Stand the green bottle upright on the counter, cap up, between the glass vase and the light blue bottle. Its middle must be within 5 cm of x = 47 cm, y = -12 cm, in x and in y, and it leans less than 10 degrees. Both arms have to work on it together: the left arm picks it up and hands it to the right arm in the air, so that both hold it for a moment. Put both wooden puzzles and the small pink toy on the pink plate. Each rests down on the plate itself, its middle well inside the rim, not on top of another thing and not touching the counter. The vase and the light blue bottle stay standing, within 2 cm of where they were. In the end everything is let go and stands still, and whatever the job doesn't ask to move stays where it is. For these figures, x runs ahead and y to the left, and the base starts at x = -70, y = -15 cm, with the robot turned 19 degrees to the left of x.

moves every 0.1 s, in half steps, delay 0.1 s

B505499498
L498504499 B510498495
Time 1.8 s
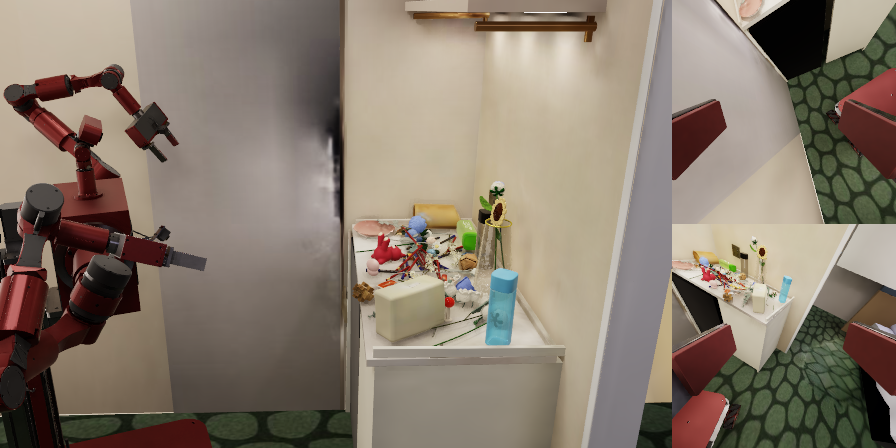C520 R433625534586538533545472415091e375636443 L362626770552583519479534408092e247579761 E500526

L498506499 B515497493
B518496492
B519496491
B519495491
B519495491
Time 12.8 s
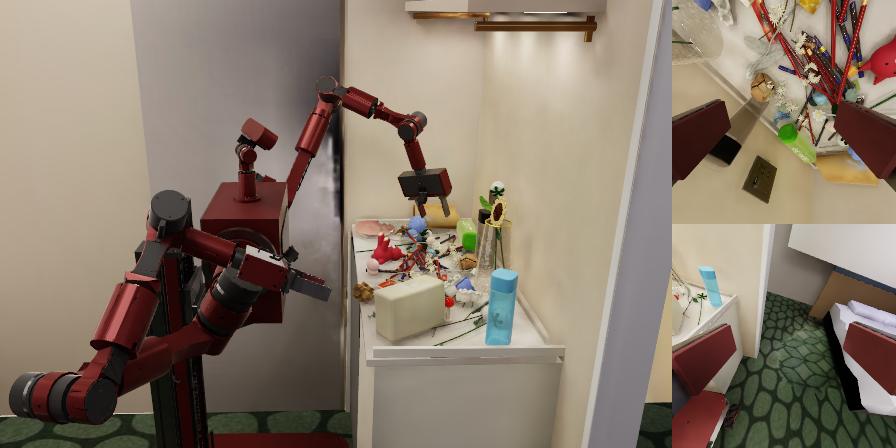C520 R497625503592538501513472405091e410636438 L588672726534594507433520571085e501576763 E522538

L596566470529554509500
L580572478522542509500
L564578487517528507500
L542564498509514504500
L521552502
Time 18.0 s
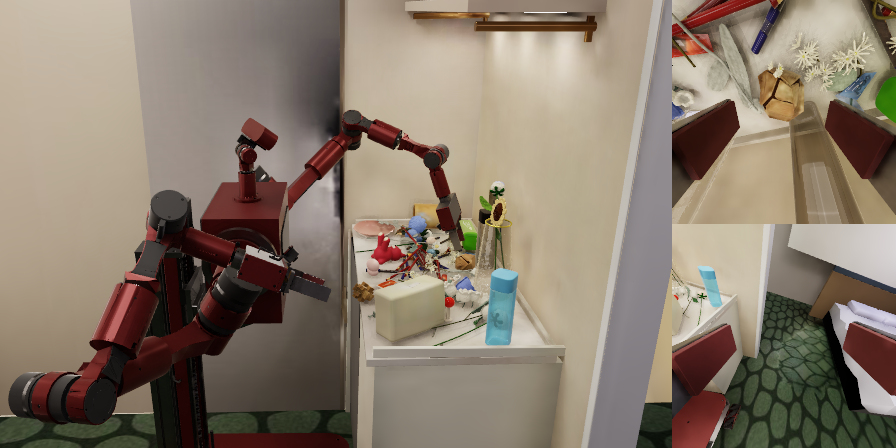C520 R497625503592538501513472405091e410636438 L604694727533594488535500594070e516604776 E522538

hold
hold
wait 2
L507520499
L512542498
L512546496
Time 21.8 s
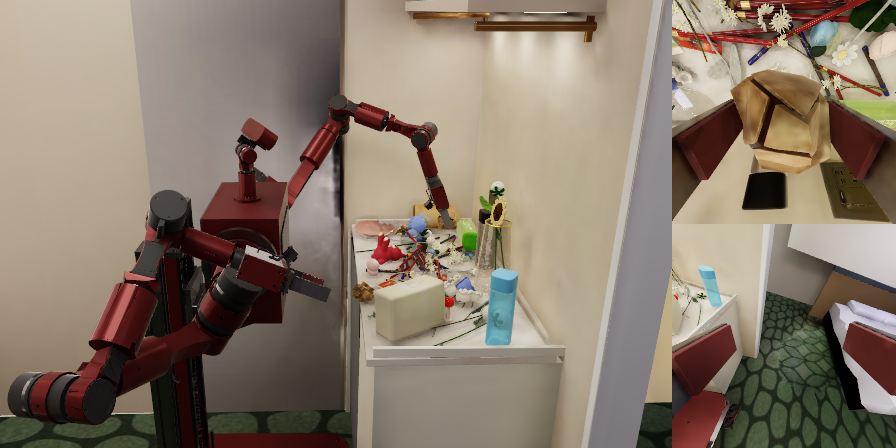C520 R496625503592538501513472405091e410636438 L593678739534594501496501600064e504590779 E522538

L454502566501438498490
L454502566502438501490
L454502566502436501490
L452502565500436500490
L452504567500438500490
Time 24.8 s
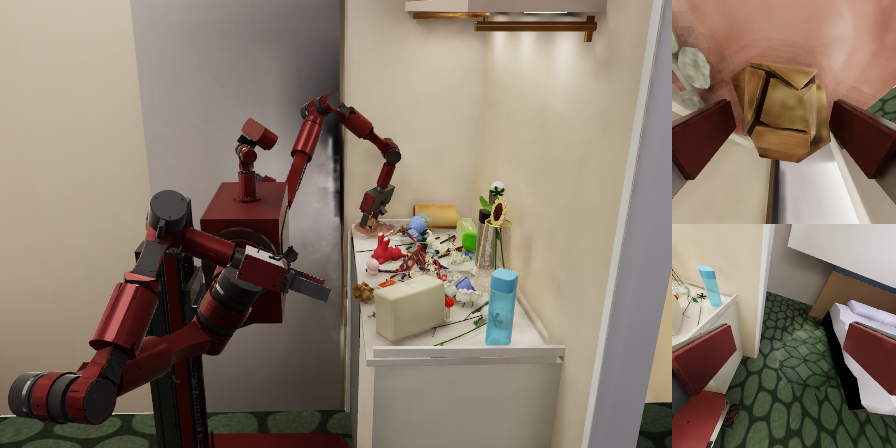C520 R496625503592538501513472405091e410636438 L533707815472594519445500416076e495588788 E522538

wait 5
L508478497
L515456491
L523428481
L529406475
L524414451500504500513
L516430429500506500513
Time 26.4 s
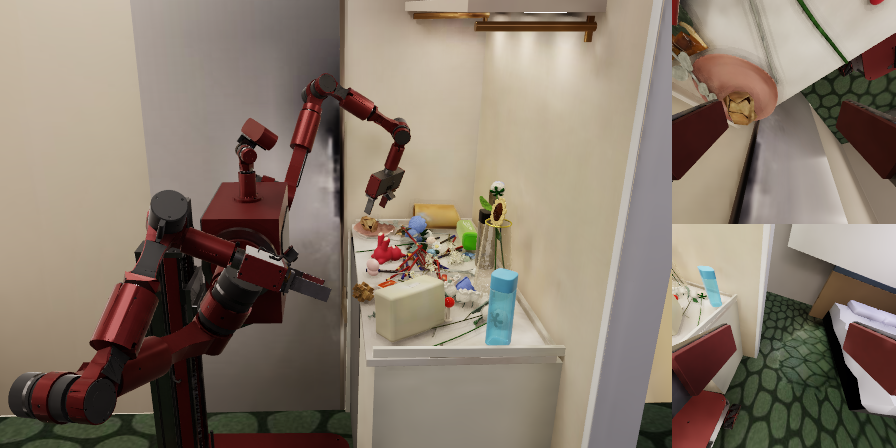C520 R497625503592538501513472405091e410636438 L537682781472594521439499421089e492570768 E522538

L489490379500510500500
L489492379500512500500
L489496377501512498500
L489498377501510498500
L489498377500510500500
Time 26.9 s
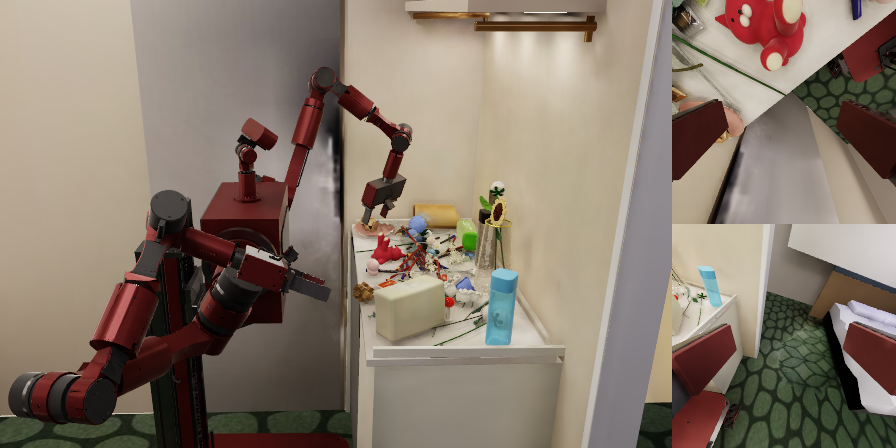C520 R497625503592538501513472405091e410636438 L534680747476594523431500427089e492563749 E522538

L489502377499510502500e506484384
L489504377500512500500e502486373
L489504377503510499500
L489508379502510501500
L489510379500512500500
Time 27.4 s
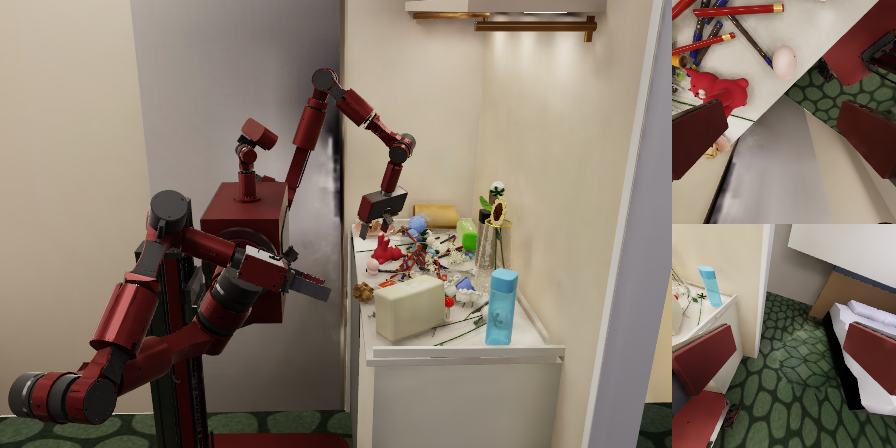C520 R497625503592538501513472405091e410636438 L531680713478594525425500434089e493560721 E522538

L488512376500510500500e485512377
L488512376500510500500e478518368
L489512379502510501500
L488512385502510501500
L489512390500510500500e477532402
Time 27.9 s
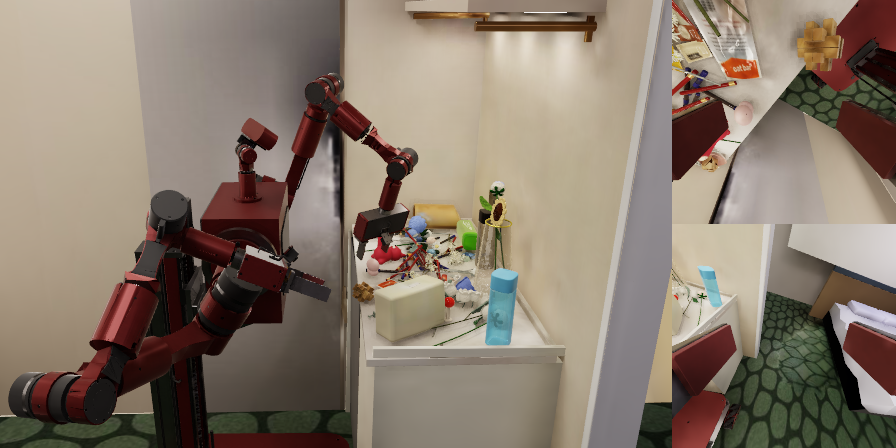C520 R497625503592538501513472405091e410636438 L529683679480594527419500442089e491565693 E522538

L488524422500508500500e477530413
L489536452
L490544481
L490546503
L493526506e492510477
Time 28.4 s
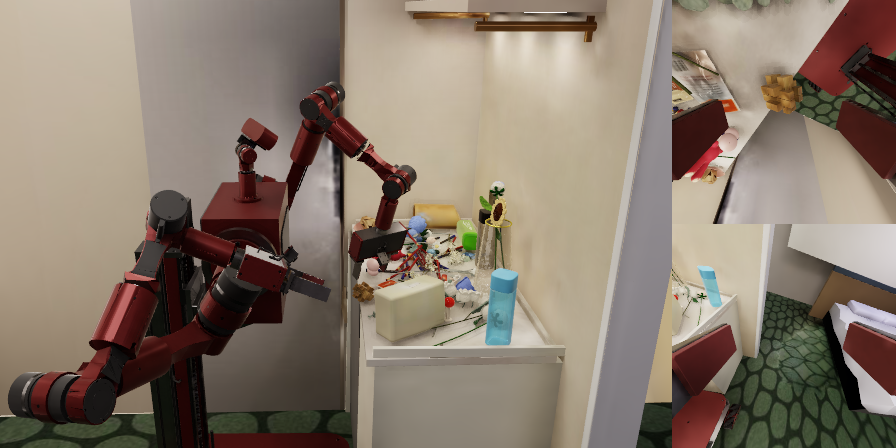C520 R496625503592538501513472405091e410636438 L526691664482594528416500446089e489571678 E522538

L499506502e487506480
hold
hold
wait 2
L501516507500498500500
L503532514500494500500
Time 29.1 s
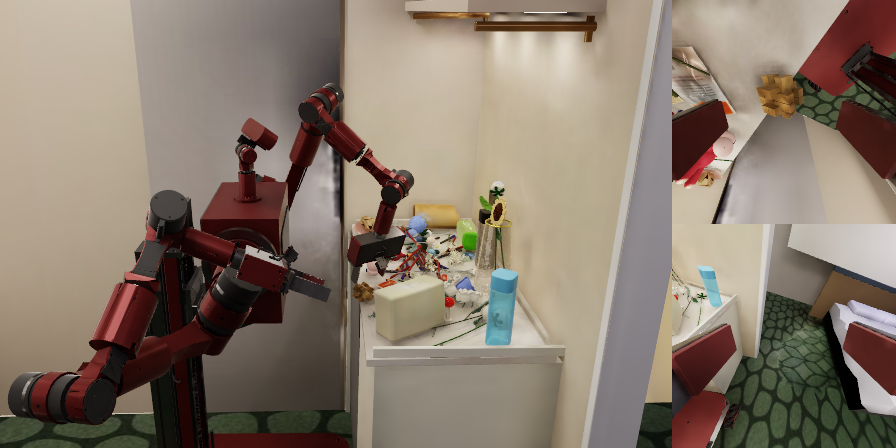C520 R496625503592538501513472405091e410636438 L525694665481594528416500446089e488573675 E522538

L497544518500494500500
L491550518e508522475
L490546513e503522471
L494540510
L494532510
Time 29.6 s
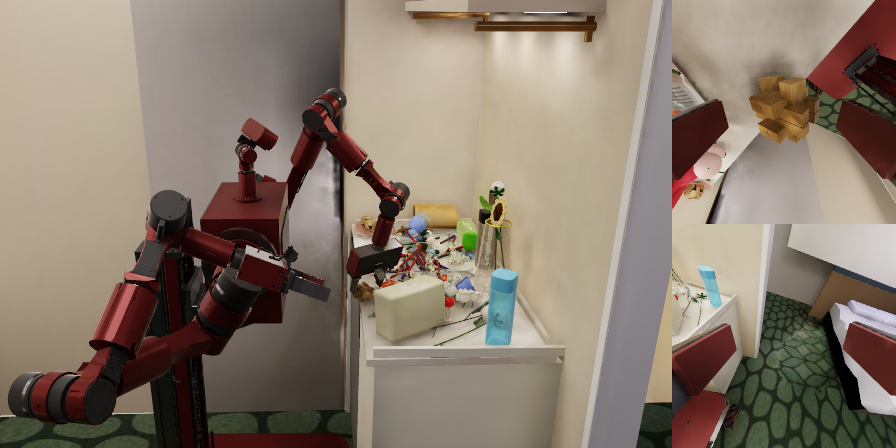C520 R496625503592538501513472405091e410636438 L524706669481594527418500443089e491577671 E522538

L494524509
L497512503502498501460
L498504499500498500460
L500502500500500500460
L500500500500500500460
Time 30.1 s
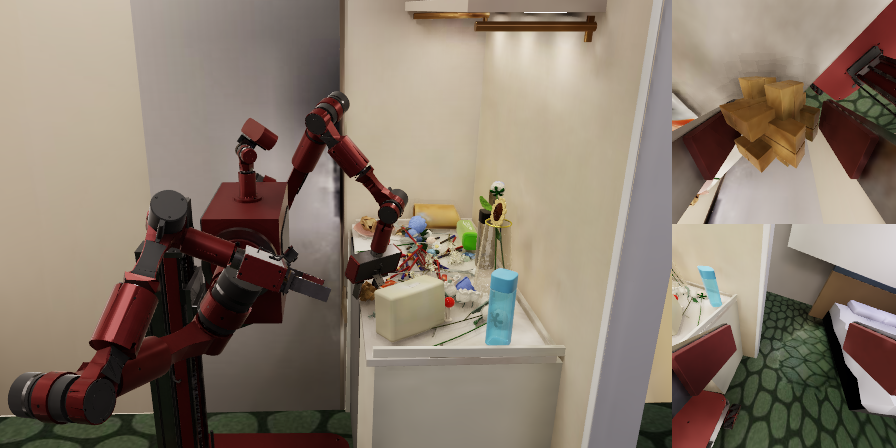C520 R496625503592538501513472405091e410636438 L523710670481594527418500443060e493578670 E522538

L500500500500500500460
L500500500500500500460
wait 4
L504480501
L506460500
L513440499
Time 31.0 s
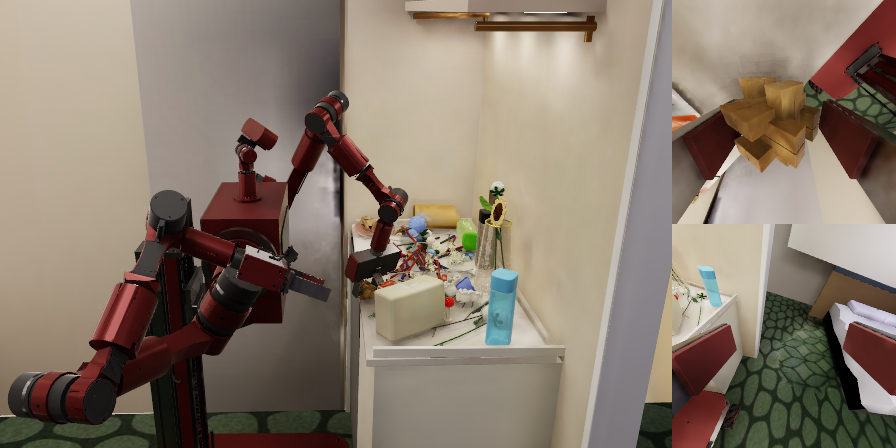C520 R496625503592538501513472405091e410636438 L523708670480594528418500442060e492577671 E522538

L520428499
L527412509
L531400519
L528426552
L526454584500498500490
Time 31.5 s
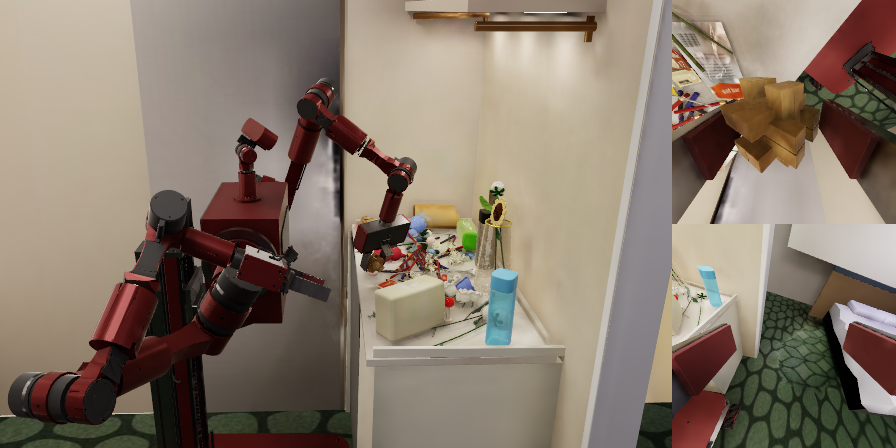C520 R496625503592538501513472405091e410636438 L530686674480594528418500443060e487569679 E522538

L524472607
L522486623500496500490
L522490627
L524490628500496500490
L524492628498494499490
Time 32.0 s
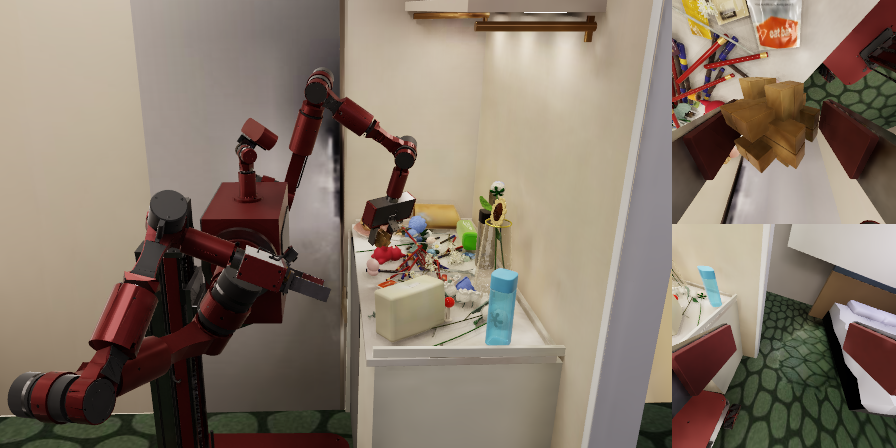C520 R496625503592538501513472405091e410636438 L537679709480594528420500441060e491562699 E522538

L524494628
L521498629500496500490
L521500629
L522504627500496500490e523506598
L521508629e524512600
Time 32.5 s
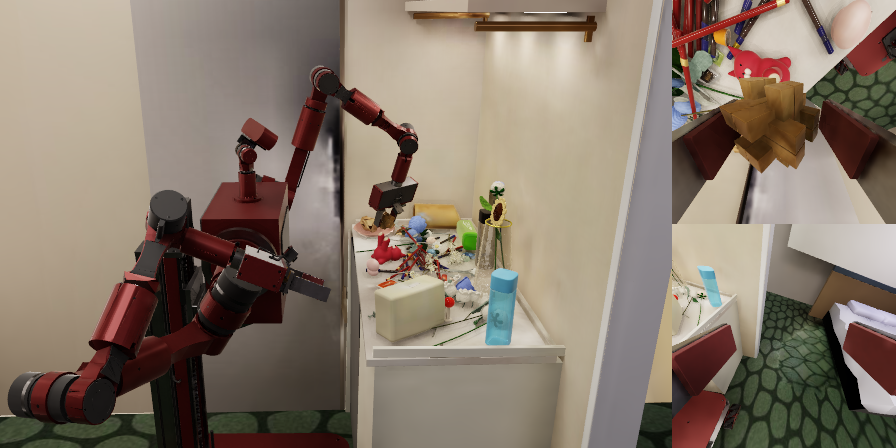C520 R496625503592538501513472405091e410636438 L543678741479594527421500438060e496561719 E522538

L521510629500496500490
L522512627
L522516627497496501490
L522516627497496501490
L515526623500496500490
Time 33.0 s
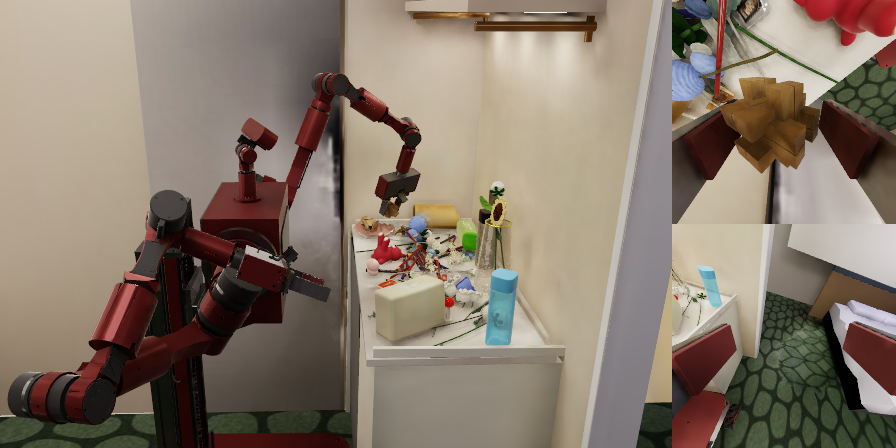C520 R496625503592538501513472405091e410636438 L550681776479594526423500436060e502567743 E522538

L511536617
L500566591500496500490
L485592565e521550565
L480586539e516542552
L482576523
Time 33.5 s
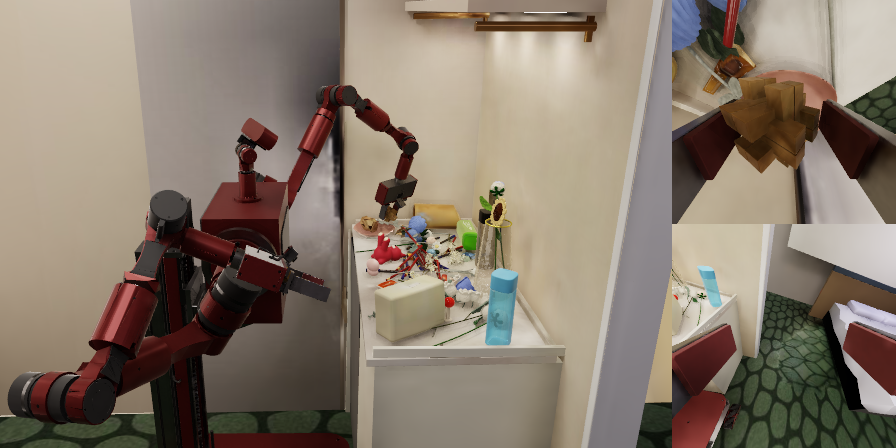C520 R496625503592538501513472405091e410636438 L550697802478594526425501434060e508578761 E522538

L488554514
L492534510
L494516504500500500514
L497502501500500500512
L500500500500500500505
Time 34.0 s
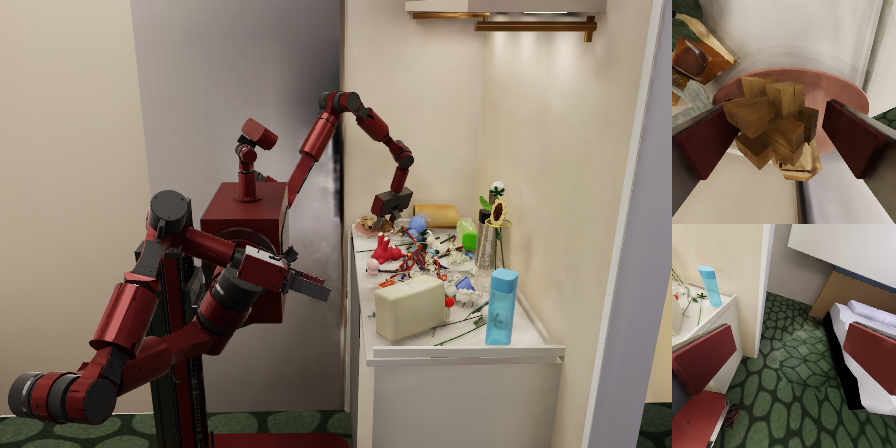C520 R496625503592538501513472405091e410636438 L547707804478594526425500434073e511583765 E522538

hold
hold
hold
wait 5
L507476494
L512454487
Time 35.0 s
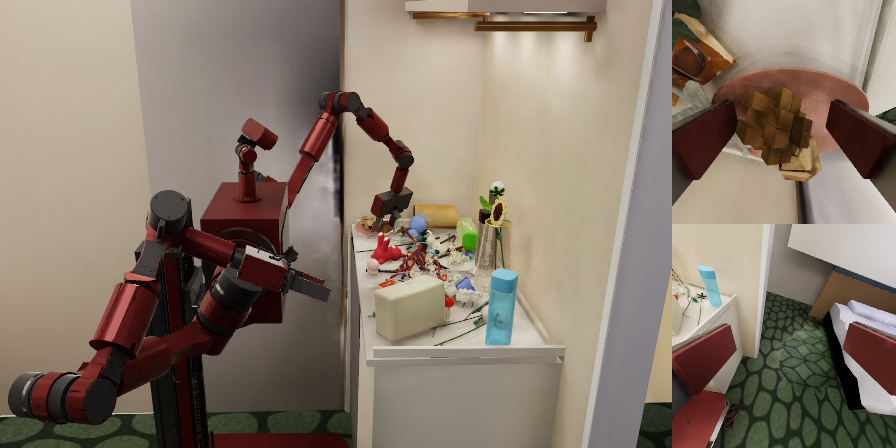C520 R496625503592538501513472405091e410636438 L547706804477594525425500433072e510581764 E522538

L516426476
L522404466500502500500
L514412443500510500500
L502426421500518500500
L487450398500526500500
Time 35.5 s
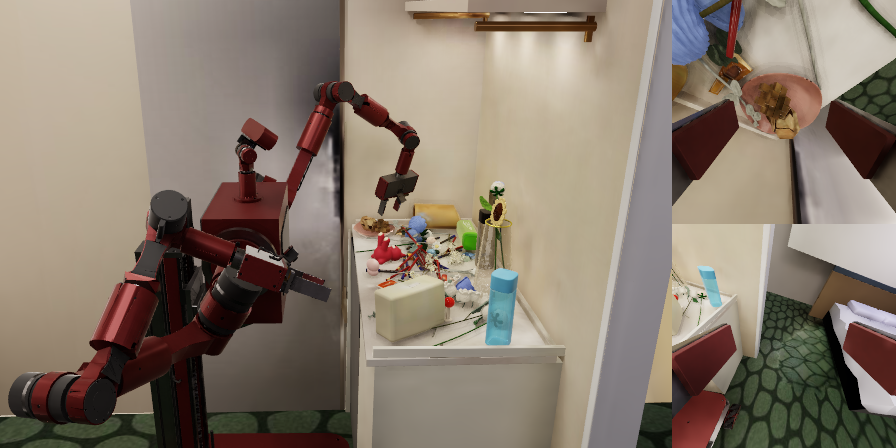C520 R496625503592538501513472405091e410636438 L550685791479594527421500439072e503571755 E522538

L476472384501530498500
L474480382501532498500
L475482380500532500500e458464449
L473488379500532500500e462472450
L473492379500532500500
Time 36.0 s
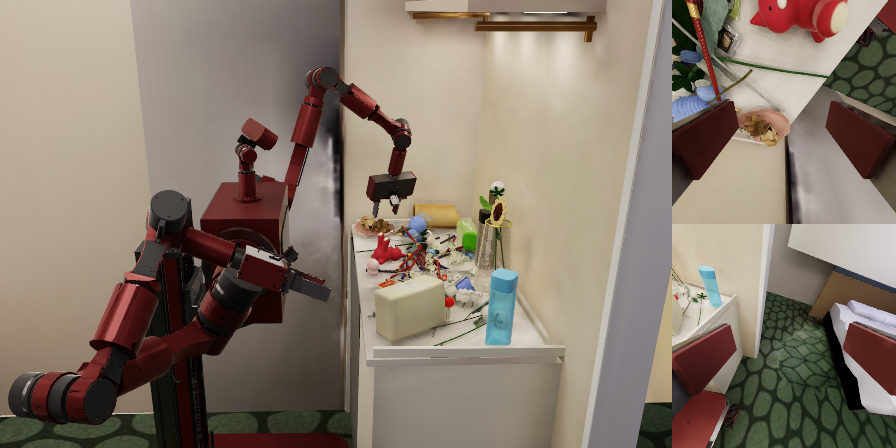C520 R497625503592538501513472405091e410636438 L543679758488594531406499465071e492560738 E522538

L473498379501532498500
L472504378501532498500
L471508380502532501500
L471512380502532501500
L474516388500530500500e489500446
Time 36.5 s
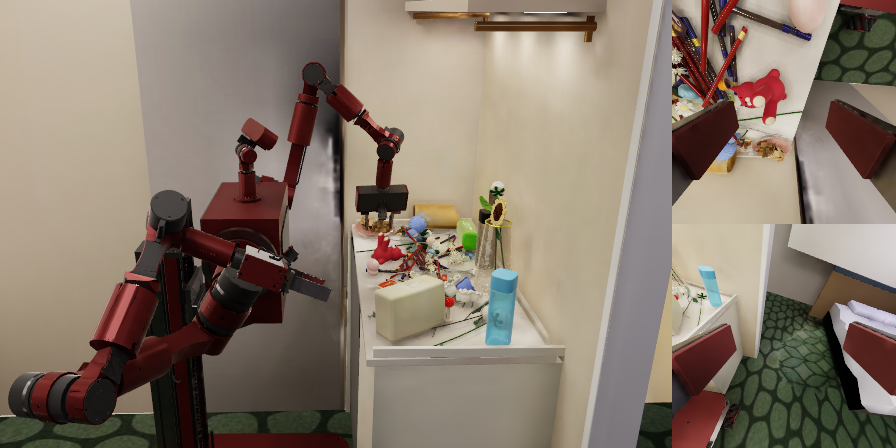C520 R497625503592538501513472405091e410636438 L535681725498594534400500495071e486556722 E522538

L476516395500528500500e494504452
L484530427500522500500
L489546459500514500500
L494548489500508500500
L501548509
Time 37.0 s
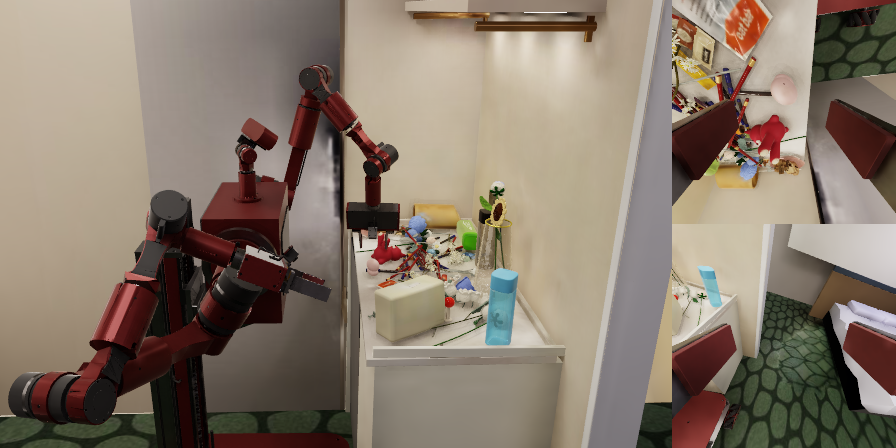C520 R497625503592538501513472405091e410636438 L532689708505594533401501513071e487558711 E522538

L501528507
L499506502
hold
hold
L501522509
L501544518
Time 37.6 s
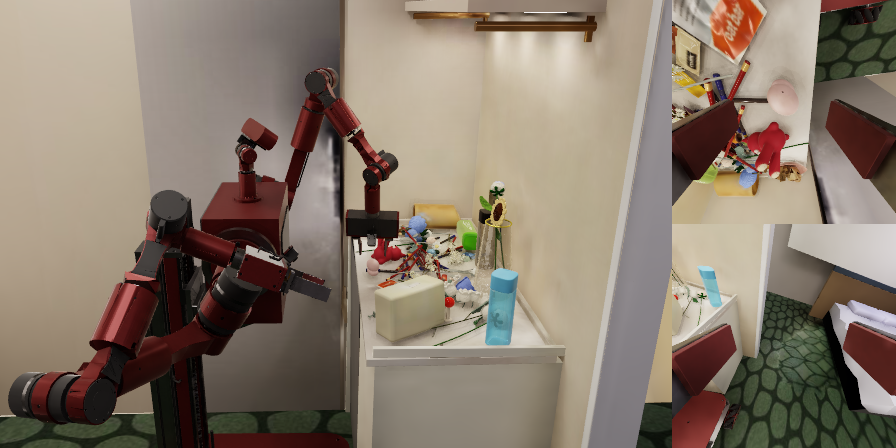C520 R497625503592538501513472405091e410636438 L532695709505594533401501513071e492561709 E522538

L500554522
L502556522
L501544518
L500534511
L500518504500500500460
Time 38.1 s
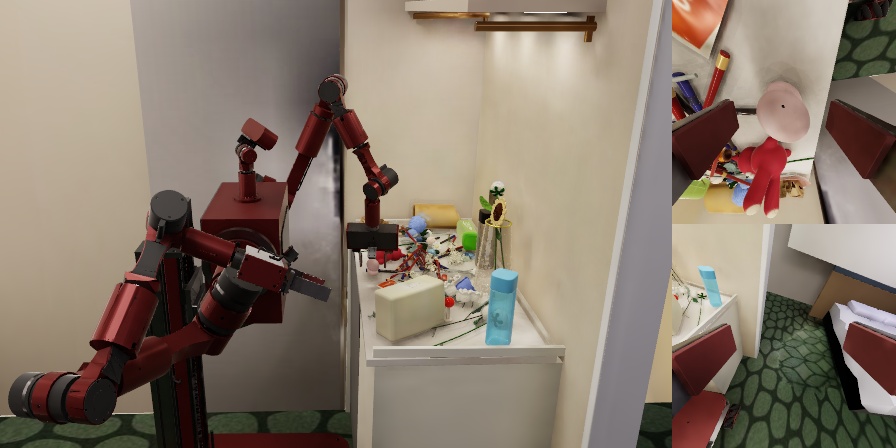C520 R497625503592538501513472405091e410636438 L533707714505594533401501513071e499565707 E522538

L499504502502500501460
L500500500500500500460
L500500500500500500461
L500500500500500500462
L500500500500500500462
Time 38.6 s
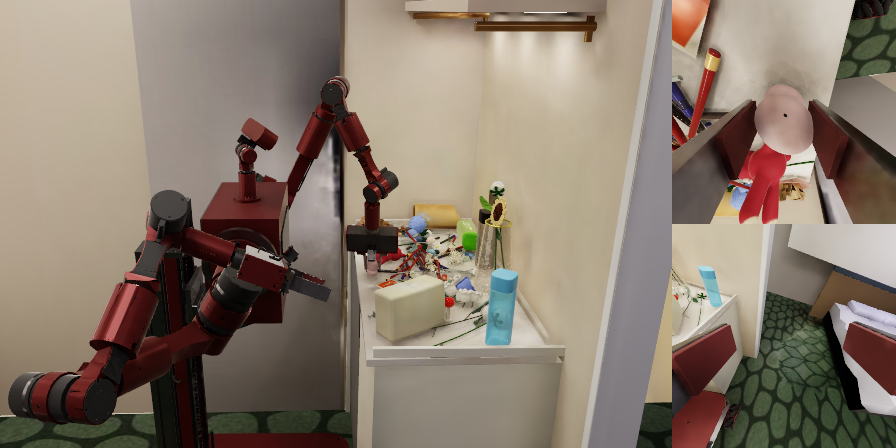C520 R497625503592538501513472405091e410636438 L532708714505594534401500513039e500566706 E522538

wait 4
L500480500
L500462500
L500440496
L499424491
L499414497
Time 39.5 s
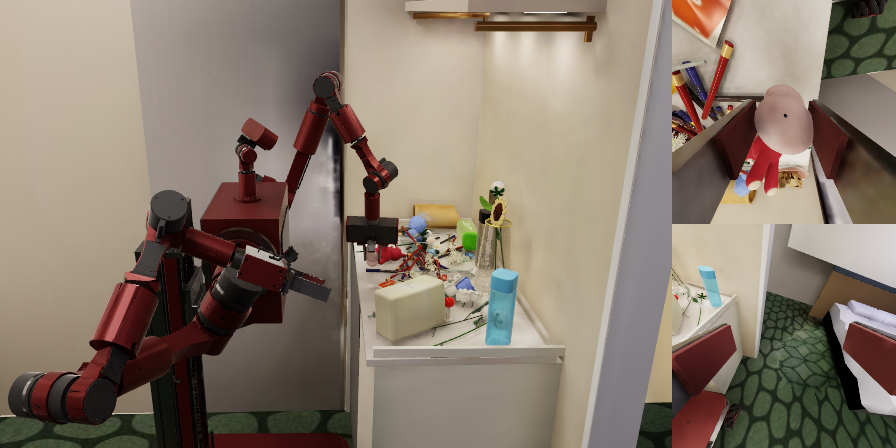C520 R496625503592538501513472405091e410636438 L532696714504594534401500513039e492561712 E522538

L500408506500504500490
L498432542500510500490
L497456576498514499490
L496470602498518499490
L495478619498520499490
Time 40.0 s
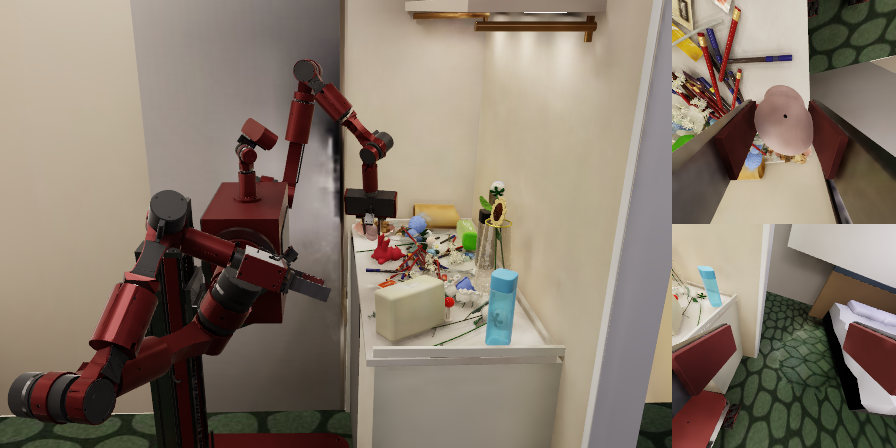C520 R496625503592538501513472405091e410636438 L531680726507594534403500523039e479554729 E522538

L497484626498522499490
L497490626498522499490
L495498625498520499490
L495502625499520497490
L496510623501522498490
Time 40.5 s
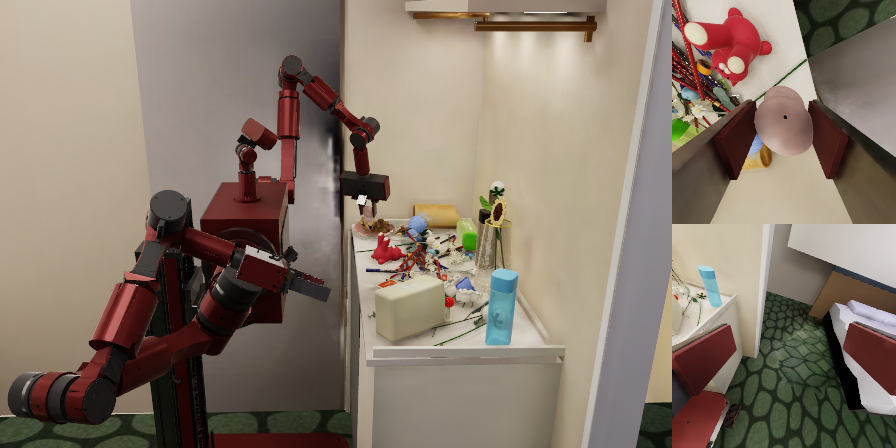C520 R496625503592538501513472405091e410636438 L530677764515594531411500545039e464559766 E522538

L496516623500522500490e435570635
L498528618498520499490e443580626
L503540611498518499490
L511566584498512499490
L519592559498506499490
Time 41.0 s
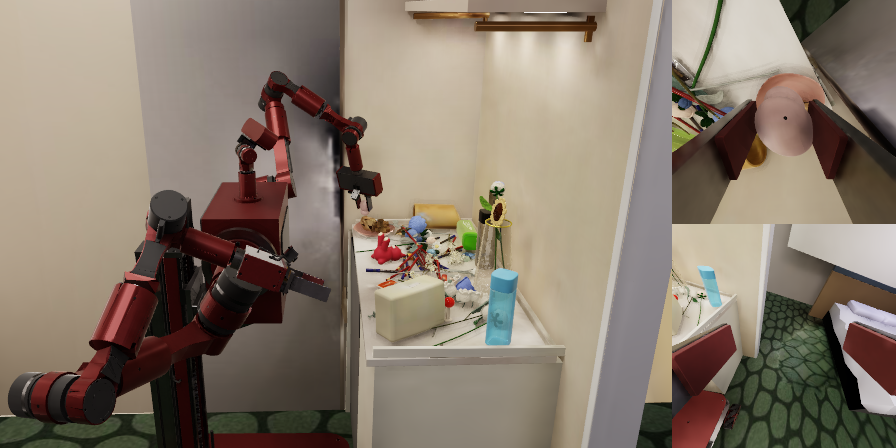C520 R497625503592538501513472405091e410636438 L530685793520594528419499559039e452574792 E522538

L515586536
L512572522
L510550513
L508532507
L503516503500500500514
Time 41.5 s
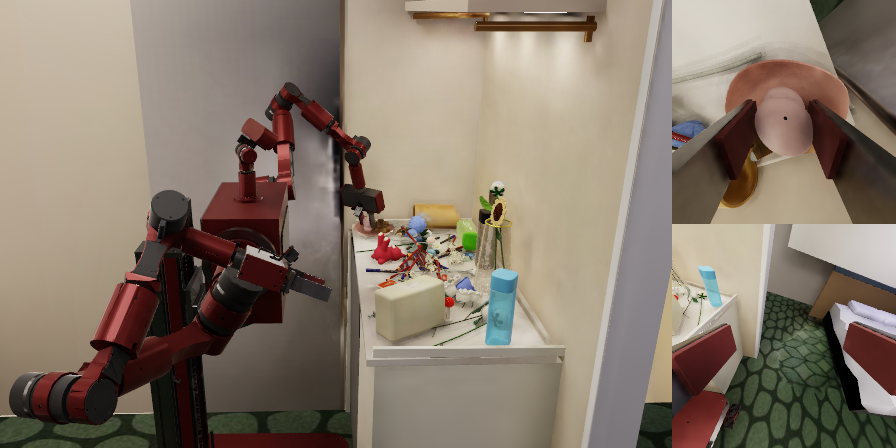C520 R497625503592538501513472405091e411636438 L533704802520594527420500560039e461584800 E522538

L499504502500500500512
L500500500500500500506
hold
hold
hold
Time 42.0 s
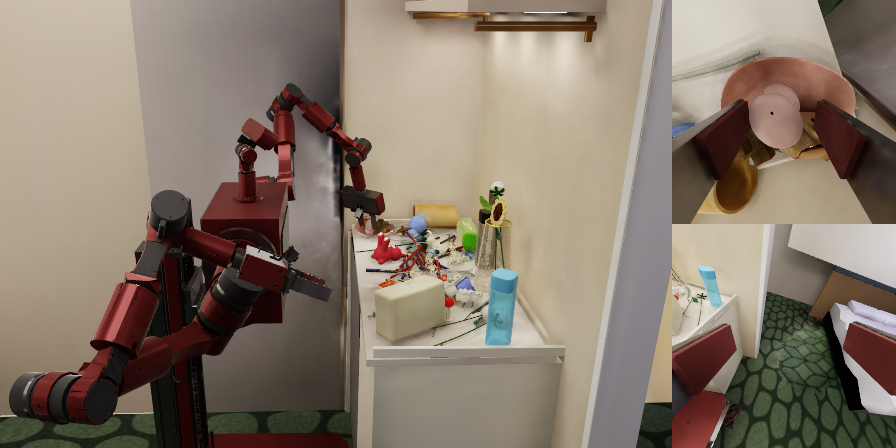C520 R497625503592538501513472405091e411636438 L533705802520594527420500560051e461584800 E522538

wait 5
L496478494
L490456487
L492430482
L495412476498498499500
L525420480493492495525
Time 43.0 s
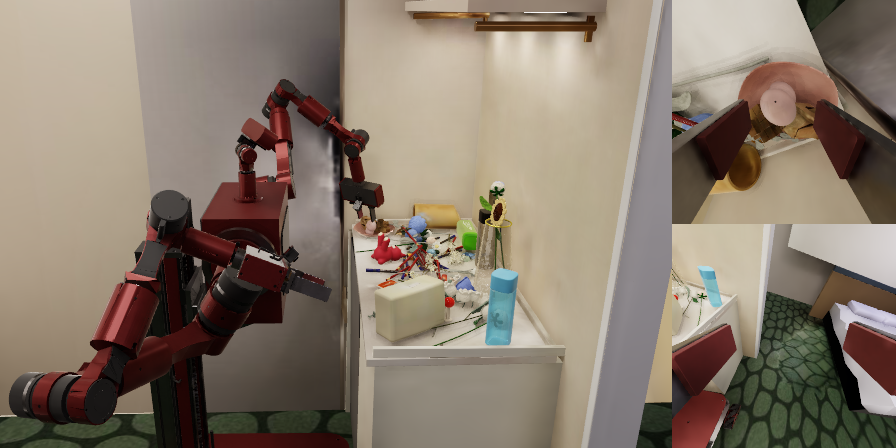C520 R497625503592538501513472405091e411636438 L531691797520594526420500560051e457581798 E522538

L553434487490488494525
L585456493484482491505
L609474497480480490500
L617486498480480492500
L621490500480478492500
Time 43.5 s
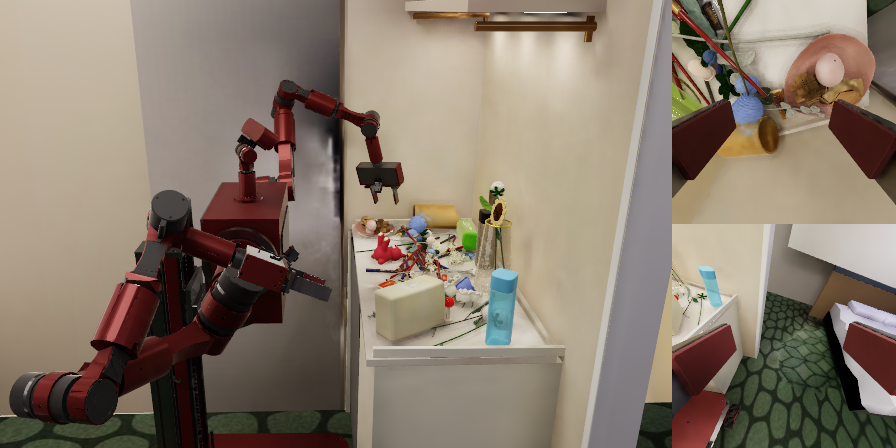C520 R497625503592538501513472405091e411636438 L553679796525595518413514547076e462582797 E522538

L621498500480478492500
L621504500480478492500
L621510500480478492500
L621514500480478492500
L619520499480478492500
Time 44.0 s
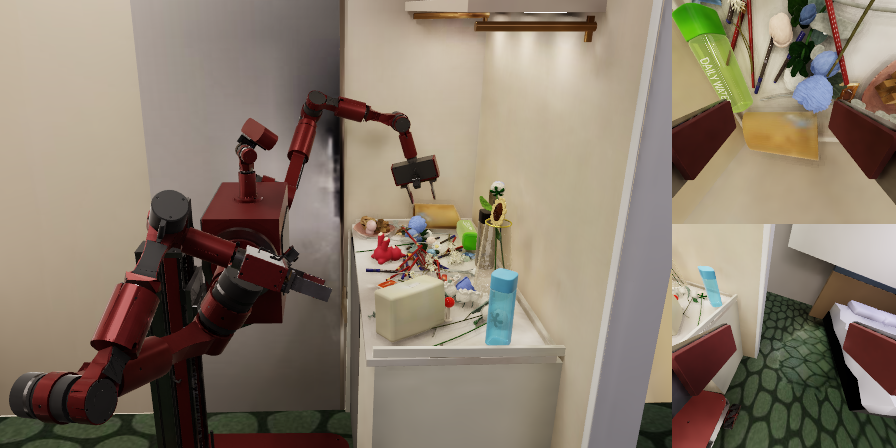C520 R497625503592538501513472405091e411636438 L587678797532595504407530522076e486591795 E522538

L619524499479478494500
L600534498483484495500
L581546496487488495500
L553548498494492498500
L528550496
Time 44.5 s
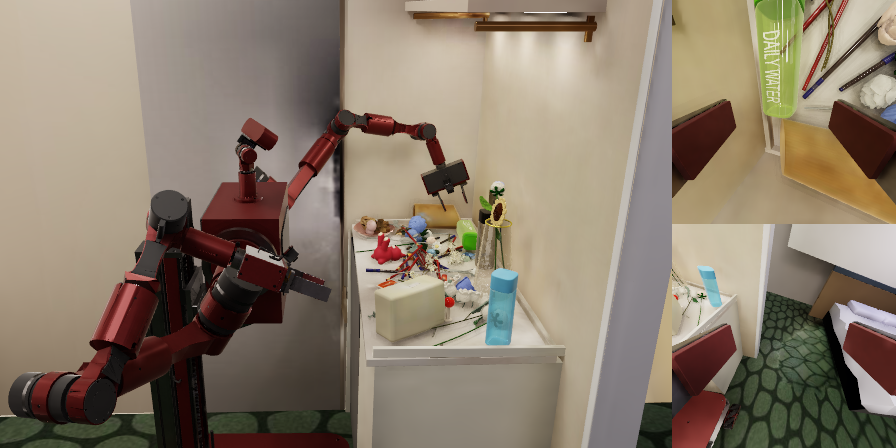C520 R497625503592538501513472405091e410636438 L614685797538592495407538502076e509605788 E522538

L512528498
L501508498
hold
hold
hold
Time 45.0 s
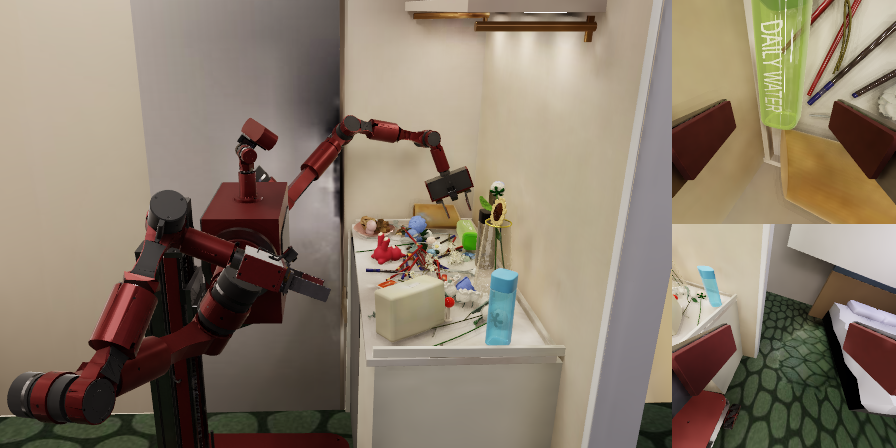C520 R496625503592538501513472405091e410636438 L617690796537593495407537502076e513610786 E522538

hold
L510518497
L519536497498502499500
L521550496
L521560496
L519558495
L519552497
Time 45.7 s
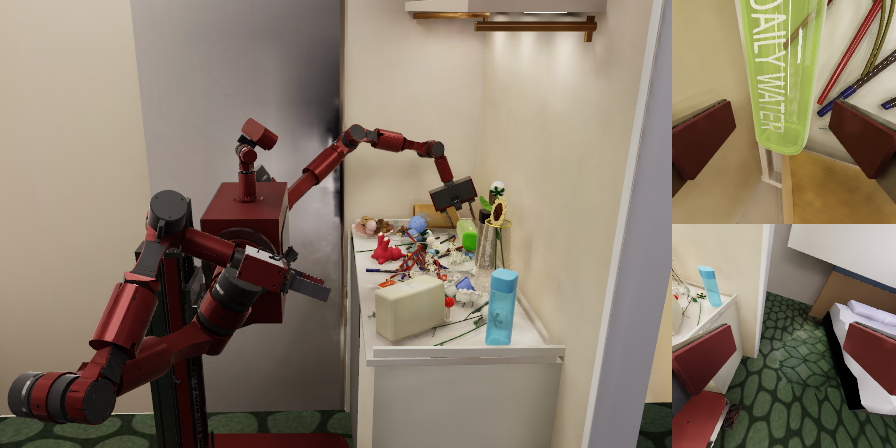C520 R496625503592538501513472405091e410636438 L622701795538592494408538502076e518617784 E522538

L514540497
L510530497
L505516498500500500460
L500506500500500500460
L500500500500500500460
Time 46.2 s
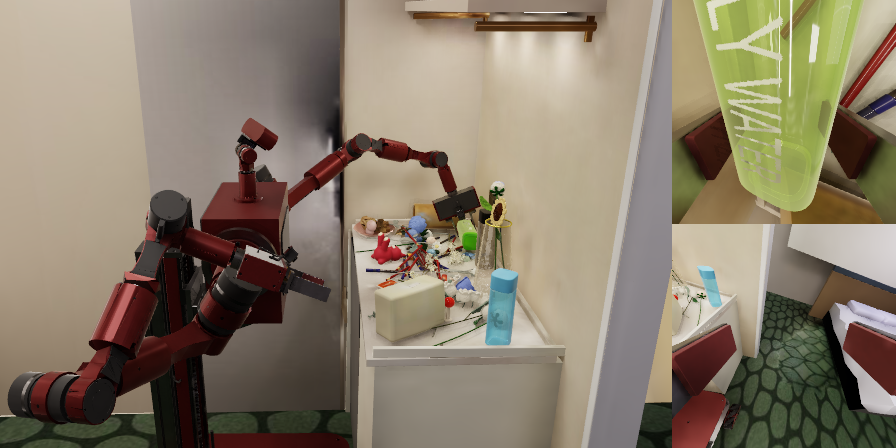C520 R496625503592538501513472405091e410635438 L625709795538592494408538502058e522623782 E522538

L500500500500500500460
L500500500500500500460
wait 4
R509502521502498501500 L494478498
R519504544503496499500 L489454496
R530508570503494499500 L480422485
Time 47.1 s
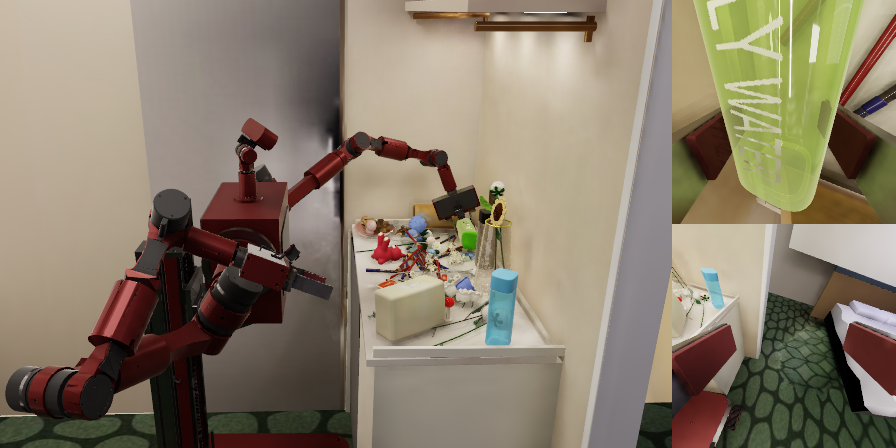C520 R498626508593538503514473405091e407628441 L624704793538592494408538503058e519618783 E522538

R539512591504490501500 L472400478498500499490
R544514604506490502500 L459408451494498498490
R546514611506490500500 L448422425493496497490
R548516612504488501500 L442448408489498496490
R548516610502488501500 L441468396488496493490
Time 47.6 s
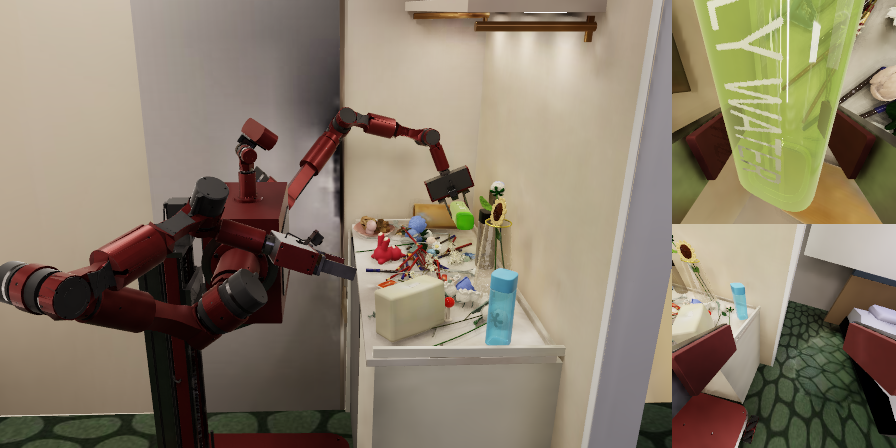C520 R509627534592536514522480405091e400598459 L613684780539592490408539499058e508601785 E522538

R548516610502490501500 L442476393481492493490
R548518612502490501500 L448476388476492490490
R548518612503488499500 L456478385468488487490
R549516613503488499500 L459478382462486487490
R548516612502488501500 L466478381455484484490
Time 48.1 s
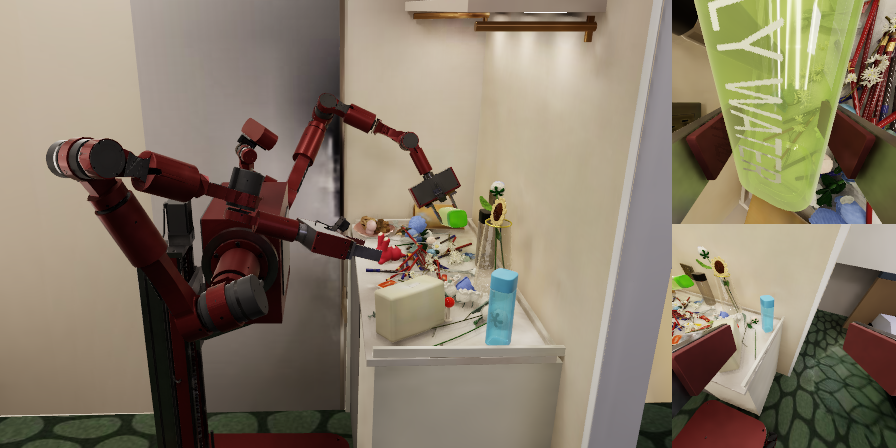C520 R522630564590534525531486406091e406562502 L599679749548584474412544480058e493592791 E522538

R547516614502488501500 L471478380449480482490
R549518614503488499500e621460596 L473478379445478482490
R549518614504488500500 L473480379443478481490
R547516614504488501500 L473482379445478482490
R547516614504488500500 L473482379445478482490
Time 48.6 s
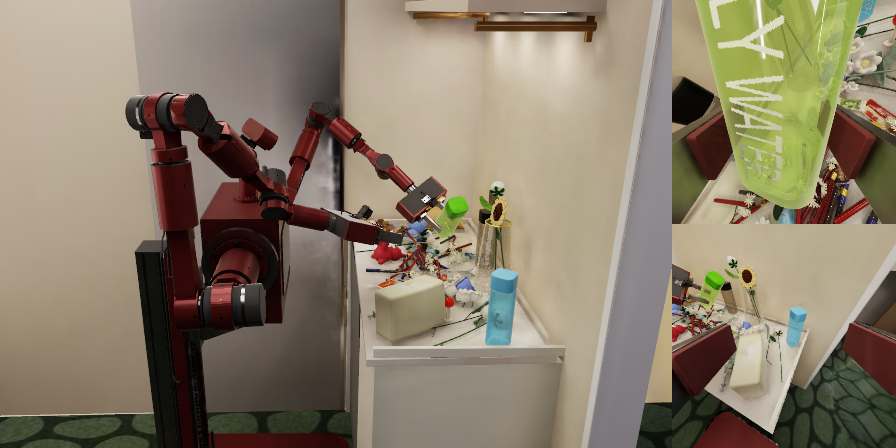C520 R537634599587532538543490410091e438551534 L590672712570549448430536439057e491604800 E522538

R547516614506490500500e614506565 L473484381445478482490
R547518614506490500500e610514560 L471488380444478484490
R547516614506488500500 L471492385448482483490
R546516614506488500500 L473494392452484485490
R546516614506490500500 L478498417465488490490e610548396
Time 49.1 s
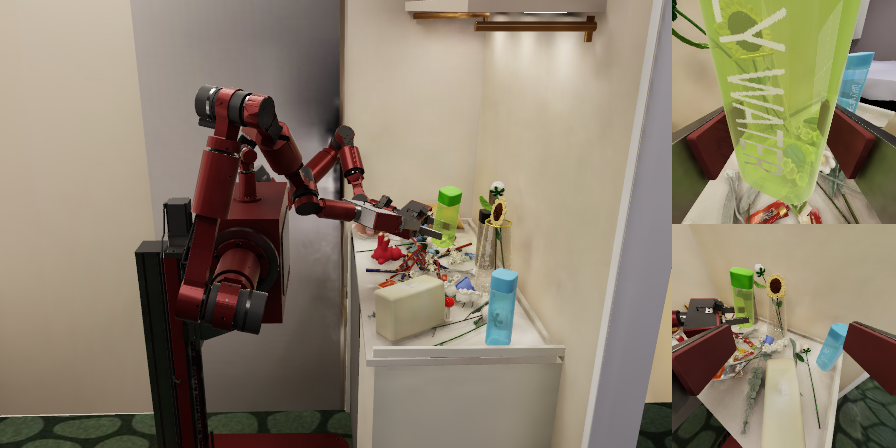C520 R550637631582529549553495415091e465554551 L584666682587507450450508414057e512621790 E522538

R546516614506488500500 L483502441477492493490e577538413
R543516606506488500500e581540544 L491500468488496497490
R540516598504490500500e574542541 L496504490
R529512572504494501500
R519510549504496501500
